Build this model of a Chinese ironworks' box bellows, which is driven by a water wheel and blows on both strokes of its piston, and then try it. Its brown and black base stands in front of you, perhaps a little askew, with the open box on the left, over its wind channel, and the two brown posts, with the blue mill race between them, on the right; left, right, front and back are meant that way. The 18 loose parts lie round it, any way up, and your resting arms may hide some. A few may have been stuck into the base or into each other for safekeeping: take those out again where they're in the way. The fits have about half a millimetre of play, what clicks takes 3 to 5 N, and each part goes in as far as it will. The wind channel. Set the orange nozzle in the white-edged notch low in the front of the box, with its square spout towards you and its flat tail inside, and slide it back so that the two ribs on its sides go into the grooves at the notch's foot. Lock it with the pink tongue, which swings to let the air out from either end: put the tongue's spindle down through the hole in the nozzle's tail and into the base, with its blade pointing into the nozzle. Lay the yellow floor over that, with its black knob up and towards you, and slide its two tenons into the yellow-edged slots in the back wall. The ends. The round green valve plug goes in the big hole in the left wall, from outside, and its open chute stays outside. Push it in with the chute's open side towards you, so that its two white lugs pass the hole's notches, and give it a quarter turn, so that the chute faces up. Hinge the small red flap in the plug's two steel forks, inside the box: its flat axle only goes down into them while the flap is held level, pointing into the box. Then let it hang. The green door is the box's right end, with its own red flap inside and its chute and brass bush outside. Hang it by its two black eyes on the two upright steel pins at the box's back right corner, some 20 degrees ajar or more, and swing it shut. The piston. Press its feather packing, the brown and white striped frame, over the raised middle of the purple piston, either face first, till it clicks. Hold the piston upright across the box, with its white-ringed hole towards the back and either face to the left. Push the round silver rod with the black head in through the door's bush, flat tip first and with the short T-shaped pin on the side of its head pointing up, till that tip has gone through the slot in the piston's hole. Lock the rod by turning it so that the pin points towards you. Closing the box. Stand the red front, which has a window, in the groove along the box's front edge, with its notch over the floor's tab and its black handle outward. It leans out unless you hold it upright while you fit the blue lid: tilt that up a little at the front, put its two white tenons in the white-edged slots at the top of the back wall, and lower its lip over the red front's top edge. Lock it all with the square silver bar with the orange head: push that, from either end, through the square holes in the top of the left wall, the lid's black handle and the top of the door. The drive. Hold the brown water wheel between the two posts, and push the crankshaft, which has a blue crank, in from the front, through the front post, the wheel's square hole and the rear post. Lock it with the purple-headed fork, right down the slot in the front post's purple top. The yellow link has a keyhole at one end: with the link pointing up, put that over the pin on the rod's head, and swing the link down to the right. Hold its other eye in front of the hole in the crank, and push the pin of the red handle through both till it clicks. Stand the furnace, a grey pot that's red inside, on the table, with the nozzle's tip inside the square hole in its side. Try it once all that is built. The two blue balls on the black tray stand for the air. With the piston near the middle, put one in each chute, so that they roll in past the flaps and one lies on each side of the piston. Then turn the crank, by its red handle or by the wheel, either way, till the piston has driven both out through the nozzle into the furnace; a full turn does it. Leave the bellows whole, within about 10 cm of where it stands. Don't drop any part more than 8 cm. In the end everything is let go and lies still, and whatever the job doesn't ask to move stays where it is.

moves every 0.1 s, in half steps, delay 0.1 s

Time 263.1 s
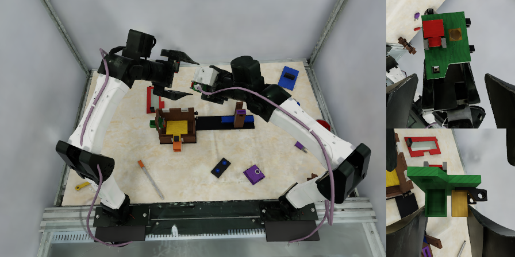C559 R503660387429539558529442576052 L493648382570562535522434571090

L495498494
L496498495
L495498498
L496498500
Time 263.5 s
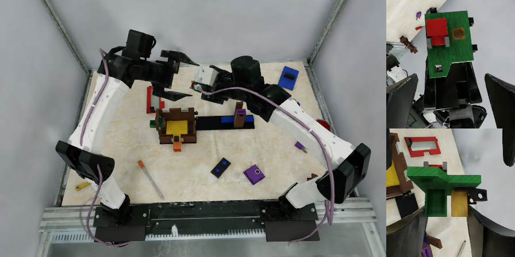C559 R503660387429539558529442576052 L493648381570562534523434572090

L496496502
L498498501
hold
hold
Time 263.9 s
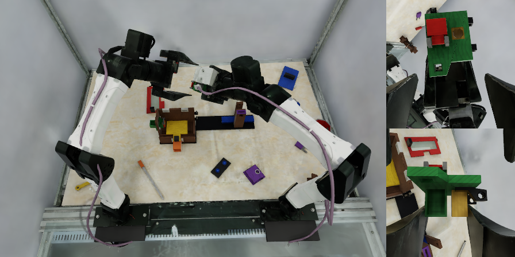C559 R503660387429539558529442576052 L493648382570562535523434572090

hold
R521502498
R542502499
R559502498
R568500498
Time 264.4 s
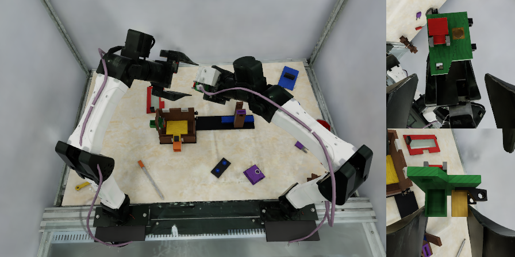C559 R508660387430539560531441574052 L493648382570562535523434572090

R564506493496494497490
R559514489494490496490
R556522486491488495490
R556526486491488495490
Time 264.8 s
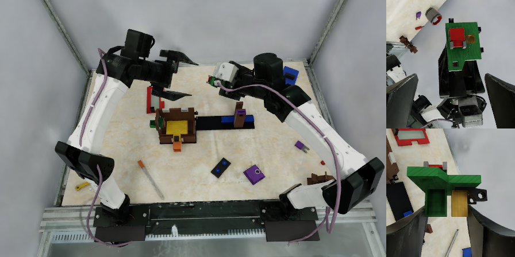C559 R520657389431537563533439572052 L492648381570562535523434572090

R562538485488484493490
R568548484486480489490
R551592482473466482490
R529632473460454477490
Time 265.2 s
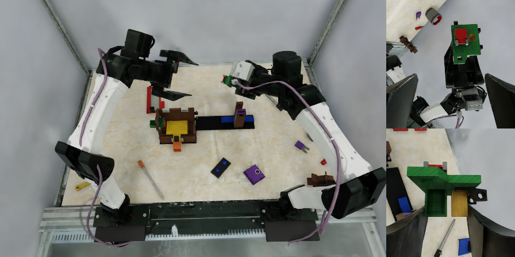C559 R533660390432541561530439573052 L492648381570562535523434572090

R491670455447436477490
R473694444435426481490
R459682426429420492490
R451656413429418506490
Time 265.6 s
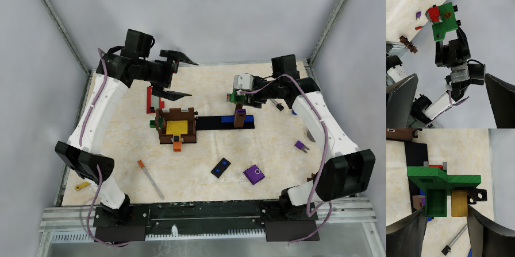C559 R534687388428563529500458591052 L492648381570562535523434572090

R439622407432424520490
R433598404430430530490
R417570421434442533490
R405546442437454535490
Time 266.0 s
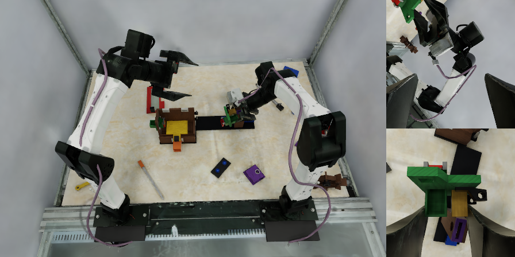C559 R528707382424564488471483594052 L492648381570562535523434572090

R401514466451470531490 L497522521512506505486
R412490479459484525490 L492546544521512512486
R430476490465494519490 L481584571537522517489
R440472496468500516490 L474610593549528523500
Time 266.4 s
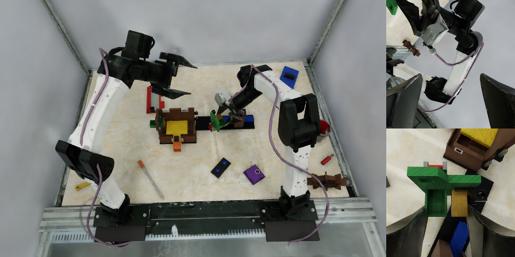C559 R515711385422557473458486590052 L491652385569562537527430566076

R447482492464502513490 L470634602554534529500
R453492485460502509490 L469638604560538531500
R464496476460502509490 L472618589555536526500
R473496467461502506490 L475596572549532523500
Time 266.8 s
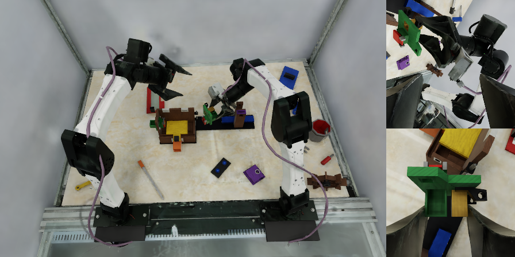C559 R509710392421555473458484589052 L484672398567563541545423545076

R483496457461502506490 L488556548536522514500
R485494456463502507490 L499530530524516508500
R485494456463500507490 L506516517512510503500
R487496455463500507490 L507516510505506502500
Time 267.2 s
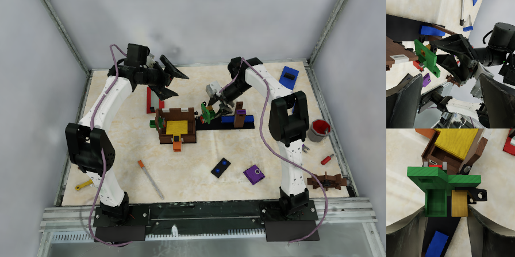C559 R508710392421555473459485590052 L482677403567559544552420528076

R487496455463500507490 L506518508
R487498455463500507490 L505520506
R489498459466500508490 L505518506
R493492463472500507490 L504516505
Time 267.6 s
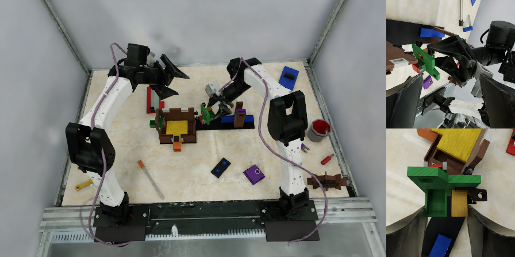C559 R507711390421552469459491591052 L482678403567559544553420527076

R497486470480502505490 L503510501
R501484479487502502490
R500488487494500501490
R503492492
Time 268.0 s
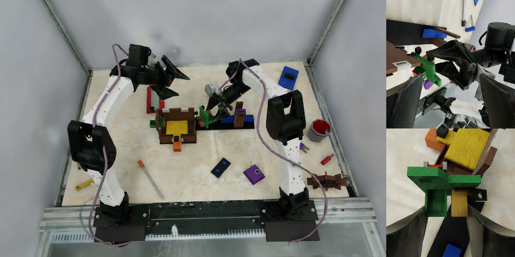C559 R506710387419547465460498591052 L482680404567560543553420528076

R503494496
R503496501
R501496502
R502496504
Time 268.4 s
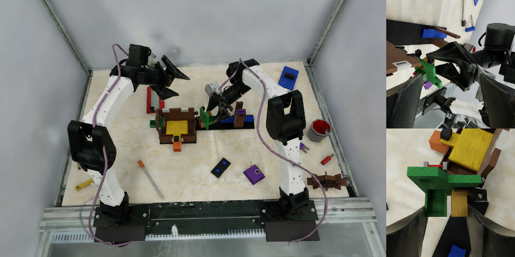C559 R506710386419547464459500591052 L482680404567560543553420528076

R502496504
R502498504
R502498504
R502498504
R501498502
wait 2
R495498503
R489498501
R487498500
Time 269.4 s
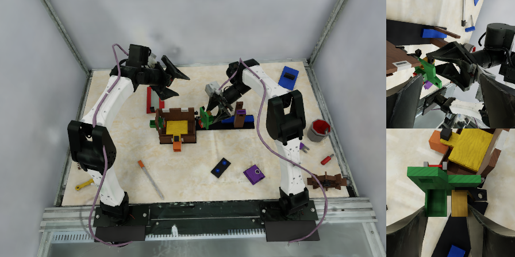C559 R506710386419547464459499591052 L482680404567560543553420528076

R486498498
R486498498499502498490
R490498498
R493500499
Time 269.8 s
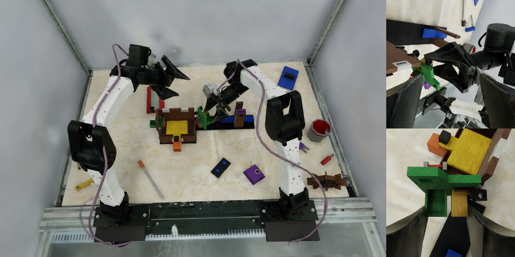C559 R504709386419547464458497591052 L482680404567560543553420528076

R496500500
R497500499
hold
hold
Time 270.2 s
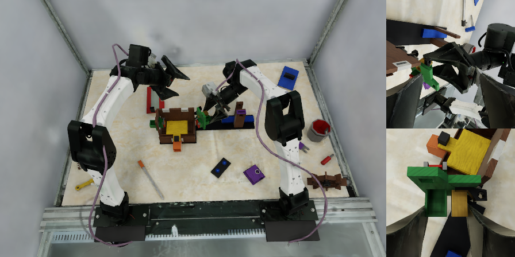C559 R503709386419547465459497591052 L482680404567560543553420528076

hold
hold
hold
R499504498
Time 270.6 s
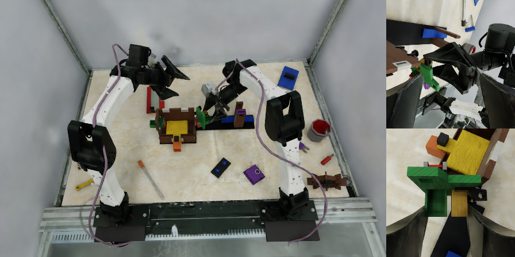C559 R503709386419547465459498591052 L482680404567560543553420528076

R501504497
R501504497
R502504499
hold
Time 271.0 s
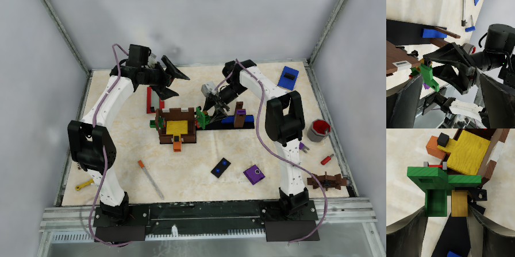C559 R503709385419547465459498591052 L482680404567560543553420528076

hold
R500504500
R502504499
R502506499
R502506499499500498490
R502504499
R501504502
R501504502
R501504502
R501504502
R501504502
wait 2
R494504501
R488504499
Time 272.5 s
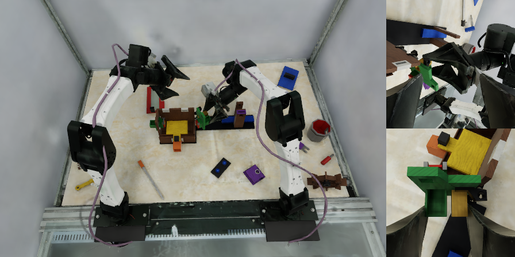C559 R503709385419548465459499591052 L482680404567560544553420528076

R487504500
R487502500
R489504501
R490504503
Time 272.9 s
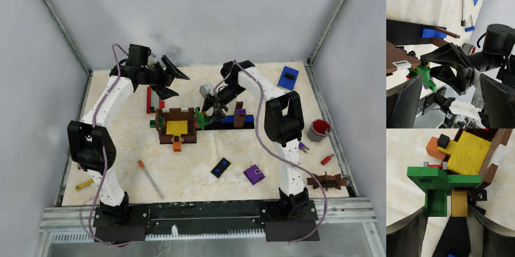C559 R501710385420548465459499591052 L482680404567560544553420528076

R490504503
R492504502
R493504504
R495504503
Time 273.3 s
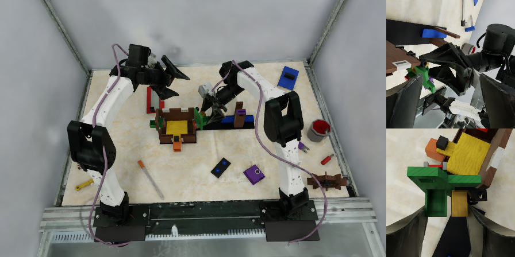C559 R500710385420548465459499591052 L482680404567560544553420528076

R496504502
R496504502
R496504502
R496504502
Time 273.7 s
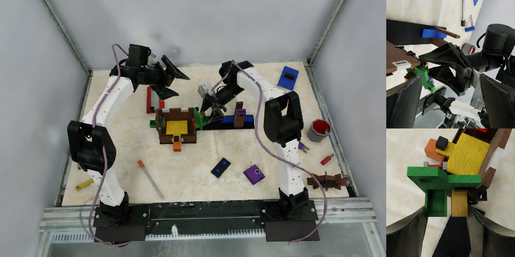C559 R500710385420548465459499591052 L482680404567560544553420528076

R498504501
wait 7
R500506500
R498512501497498499490
R500514500
R500516500
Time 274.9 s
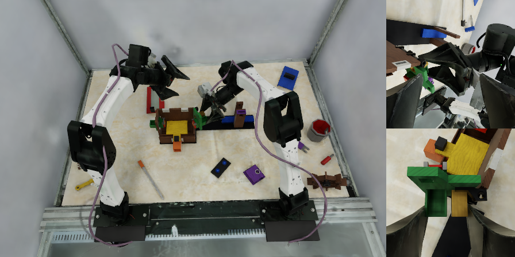C559 R500711385420548465459499591052 L482680404567560544553420528076

R500510500
R500506500
R500506500
R500506500
R500506500
R500506500
R500506500
R500506500
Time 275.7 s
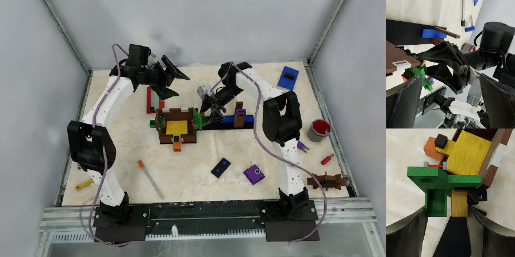C559 R500712385420548464459500591052 L482680404567560544553420528076

R500504500
hold
hold
hold
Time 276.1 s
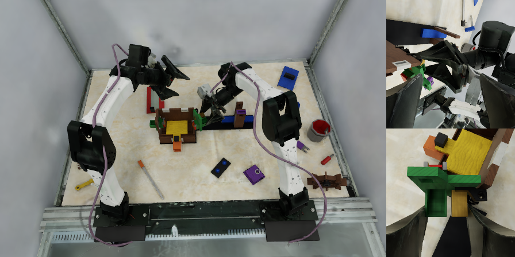C559 R500712385420548464459500591052 L482680404567560544553420528076

hold
R500502500
R500504500
R500506500
R500508500
R500508500
R500510500
R500510500
R500508500
R500508500
R500508500
R500508500
R500506500
hold
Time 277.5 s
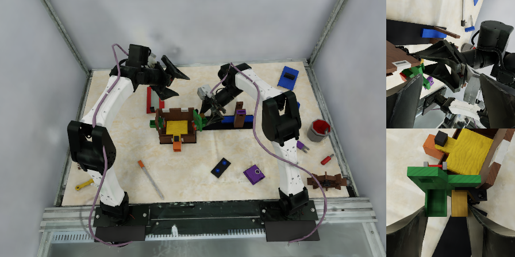C559 R500714385420548464459500591052 L482680404567560544553420528076

hold
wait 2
R500504500
R500510500
R500514500
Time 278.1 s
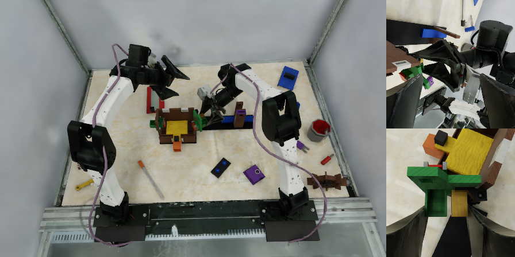C559 R500714385420548464459500591052 L482680404567560544553420528076

R500512500
R500508500
R500506500
R500506500
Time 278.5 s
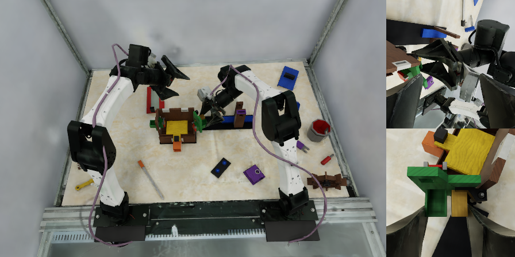C559 R500716385420548464459499591052 L482680404567560544553420528076

R502506499
R501506497
R501506497
R501506497
R501506497
R501506497
R501506497
R501506497
R501506497
R501506497
R501506497
R501506497
R501506497
R501506497
R501506497
R501506497
R501506497499504498490
R500506496499508498490
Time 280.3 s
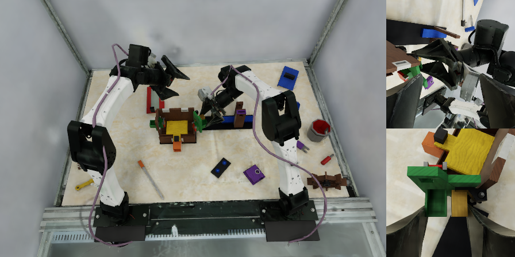C559 R500716385419547464459499591052 L482680404567560544553420528076

R498506496498510496490
R497506499500510496490
R497506499499510494490
R497506499499512494490
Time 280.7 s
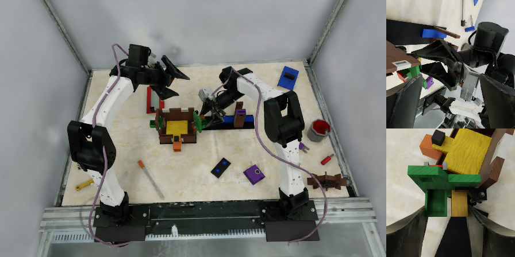C559 R499716385417545468463498593052 L482680404567560544553420528076

R497506499499512494490
R496506497498512492490
R497506499500512491490
R497506499500514491490
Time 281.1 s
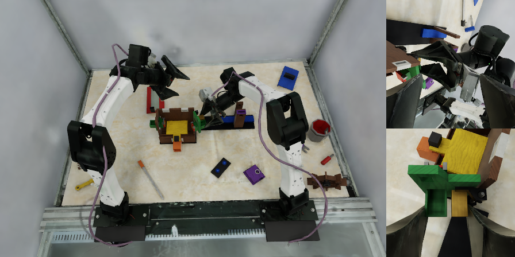C559 R499716385415544472468498595052 L482680404567560544553420528076

R496506497497514490490
R496506497499514489490
R497506499499514489490
R496508497499514489490
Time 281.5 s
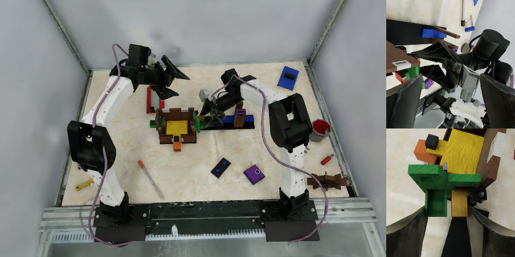C559 R498716385413543476473498596052 L482680404567560544553420528076

R496508497499516489490
R496508497499516489490
R495508498498516487490
R495508498498516487490
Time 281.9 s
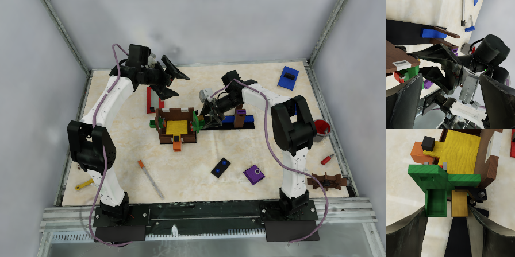C559 R498716384412543481479498598052 L482680404567560544553420528076

R495508498497518488490
R495508498498518487490
R495508498498520487490
R495508498497520488490
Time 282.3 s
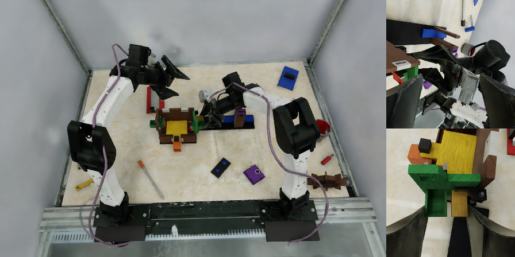C559 R497716384411544487484498599052 L482680404567560544553420528076

R493508499497522490490
R493508499497522490490
R493508499497524488490
R493508499495524489490
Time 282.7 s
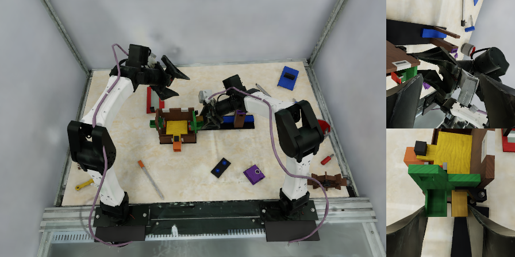C559 R497716384410544493492498600052 L482680404567560544553420528076

R491508500495526489490
R491508500496526491490
R492508502496524491490
R494508501496522491490
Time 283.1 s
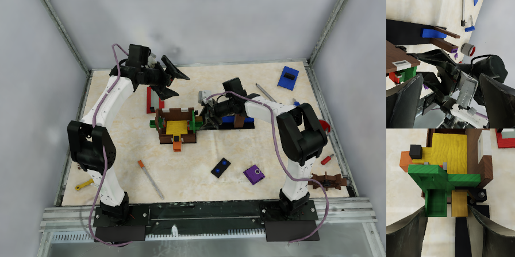C559 R496716384410544501500498600052 L482680404567560544553420528076

R494508501496518491490
R494508501496518491490
R494508501496516491490
R494508501496516491490
